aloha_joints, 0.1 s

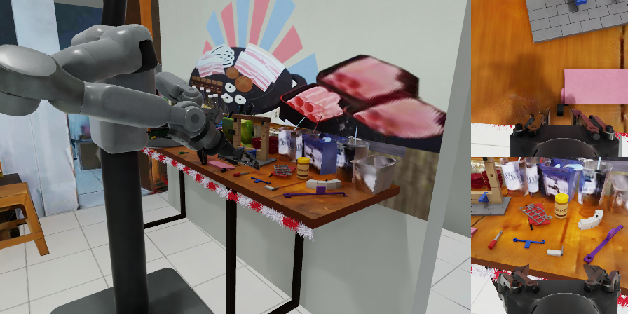R joints 44 -62 -107 137 40 -19 -16, 297 -347 114, 79 19 -58, 24 -97 2, 89. L joints -21 -50 80 -113 -148 7 -69, 388 100 20, 21 0 -98, 5 -100 1, 34. Camera -308 -1114 399, 57 78 -25, 81 -58 1
[-0.365, -0.880, 1.399, -1.965, -2.582, 0.117, -1.211, 0.38, 0.769, -1.090, -1.865, 2.390, 0.694, -0.333, -0.287, 1.00]

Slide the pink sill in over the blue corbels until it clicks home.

[-0.357, -0.884, 1.404, -1.955, -2.574, 0.118, -1.203, 0.38, 0.769, -1.090, -1.865, 2.390, 0.694, -0.333, -0.287, 1.00]
